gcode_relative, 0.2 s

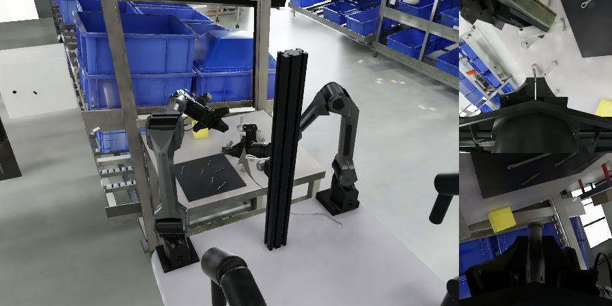R 268 15 96, 83 44 -34, -33 88 35, 13. L 334 5 148, 7 -74 -67, 48 61 -62, 1. Camera -811 448 870, 77 -31 -56, -38 -93 0

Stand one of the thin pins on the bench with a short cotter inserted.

T1 G91 G1 X-0.5 Y1.9 Z-0.7 A0.6 B0.1 C0.1 S7.5
T2 G91 G1 X-7.6 Y-4.6 Z-9.3 A-0.2 B0.0 C0.0 S0.0
